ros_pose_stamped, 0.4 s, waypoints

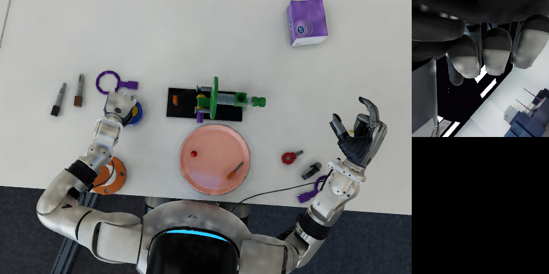R 302 -278 268, 80 56 -20, -57 63 -53, 46, tips -16 -67 127, -16 -127 125, -1 -82 78, 13 -84 74, 29 -88 66. L 280 238 20, -3 0 -100, 98 -17 -3, 71, tips 13 45 135, 11 136 134, 20 80 83, 32 82 74, 44 86 63. Camera 132 -11 899, 12 2 -99, 13 -99 0
right_pose: {position: {x: 0.3017, y: -0.2781, z: 0.2681}, orientation: {x: -0.430, y: 0.643, z: 0.014, w: 0.634}}
right_gripper: {position: 0.0463}
right_thumb: {thumb_x: -0.0160, thumb_y: -0.0674, thumb_z: 0.1266}
right_index: {index_x: -0.0155, index_y: -0.1274, index_z: 0.1250}
right_middle: {middle_x: -0.0013, middle_y: -0.0823, middle_z: 0.0778}
right_ring: {ring_x: 0.0131, ring_y: -0.0844, ring_z: 0.0736}
right_little: {little_x: 0.0285, little_y: -0.0884, little_z: 0.0663}
left_pose: {position: {x: 0.2800, y: 0.2384, z: 0.0198}, orientation: {x: -0.766, y: -0.643, z: 0.010, w: 0.010}}
left_gripper: {position: 0.0712}
left_thumb: {thumb_x: 0.0128, thumb_y: 0.0446, thumb_z: 0.1355}
left_index: {index_x: 0.0114, index_y: 0.1356, index_z: 0.1340}
left_middle: {middle_x: 0.0195, middle_y: 0.0801, middle_z: 0.0826}
left_ring: {ring_x: 0.0321, ring_y: 0.0824, ring_z: 0.0742}
left_little: {little_x: 0.0443, little_y: 0.0858, little_z: 0.0632}

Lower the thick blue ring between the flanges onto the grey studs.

right_pose: {position: {x: 0.3013, y: -0.2791, z: 0.2683}, orientation: {x: -0.429, y: 0.643, z: 0.013, w: 0.634}}
right_gripper: {position: 0.0484}
right_thumb: {thumb_x: -0.0155, thumb_y: -0.0687, thumb_z: 0.1264}
right_index: {index_x: -0.0151, index_y: -0.1259, index_z: 0.1250}
right_ring: {ring_x: 0.0131, ring_y: -0.0844, ring_z: 0.0734}
left_pose: {position: {x: 0.2687, y: 0.2607, z: 0.0395}, orientation: {x: -0.665, y: -0.746, z: -0.019, w: 0.024}}
left_gripper: {position: 0.0295}
left_thumb: {thumb_x: 0.0127, thumb_y: 0.0444, thumb_z: 0.1355}
left_middle: {middle_x: 0.0195, middle_y: 0.0801, middle_z: 0.0825}
